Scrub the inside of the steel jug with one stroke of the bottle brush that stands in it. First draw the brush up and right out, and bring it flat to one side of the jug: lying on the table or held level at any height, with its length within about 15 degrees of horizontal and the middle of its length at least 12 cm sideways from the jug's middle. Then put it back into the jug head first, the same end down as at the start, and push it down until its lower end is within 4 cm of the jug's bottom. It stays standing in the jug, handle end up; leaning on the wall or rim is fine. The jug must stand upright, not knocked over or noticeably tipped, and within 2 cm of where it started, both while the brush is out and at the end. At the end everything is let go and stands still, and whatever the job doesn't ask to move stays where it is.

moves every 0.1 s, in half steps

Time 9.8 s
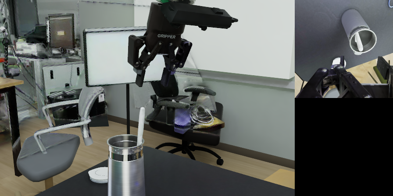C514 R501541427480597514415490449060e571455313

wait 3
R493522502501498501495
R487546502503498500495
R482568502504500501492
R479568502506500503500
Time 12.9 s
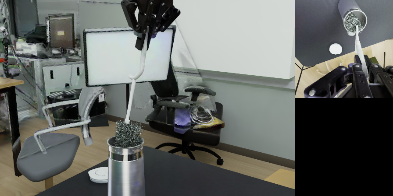C514 R496518431476595518416489447012e571455313

R503400500
R503420500
R503434500
R503470503
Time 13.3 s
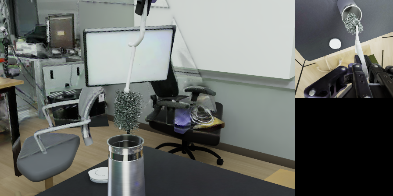C514 R496502430477596518416489447012e570455314

R503492503
R503506503
hold
hold
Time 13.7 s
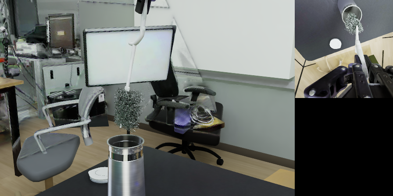C514 R496502431477596518416490447012e570455314

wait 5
R503500500504500493490
R504500501510500484490
R506500503515502476490
R507500504518502470490
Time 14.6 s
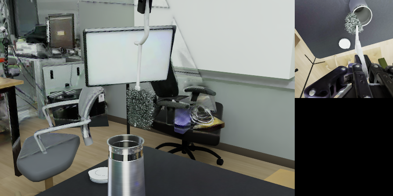C514 R498502432490596526415506447012e569455313

R510500507519502466490
R509500505519504466490
R510500507520504467490
R510498507520502467490
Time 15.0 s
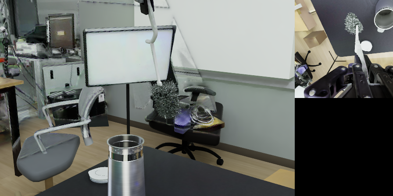C514 R500502433514591540420534451012e566455313

R511500505519502468490
R510500507519504468490
R509500508519504466490
R507498507519502466490
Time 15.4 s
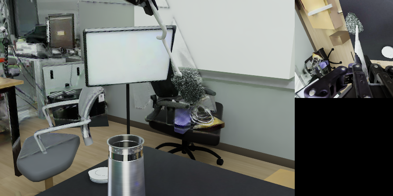C514 R502501434536578552431559459012e563455313

R507498507520502467490
R511498505520504467490
R511500505520504467490
R507498507519502468490
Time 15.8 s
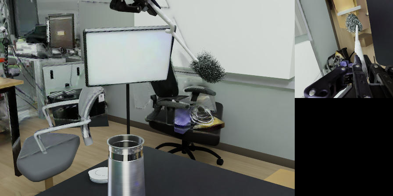C514 R504501435553558561447580471012e559456315

R507496507519502468490
R510496504520504467490
R507498504520504467490
R509500505520502467490
